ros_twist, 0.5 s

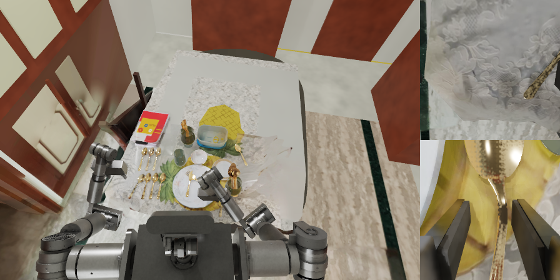R 351 -152 18, 5 -34 -94, -15 -93 33, 25. L 458 404 98, 1 -2 -100, -5 -100 2, 80. Camera -110 -49 1316, 55 -4 -83, -2 -100 3

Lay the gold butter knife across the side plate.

right_twist: {linear: {x: 0.035, y: 0.115, z: 0.111}, angular: {x: 0.18, y: -0.11, z: 0.00}}
right_gripper: {position: 0.025}
left_twist: {linear: {x: 0.000, y: 0.000, z: 0.000}, angular: {x: 0.00, y: 0.00, z: 0.00}}
left_gripper: {position: 0.080}
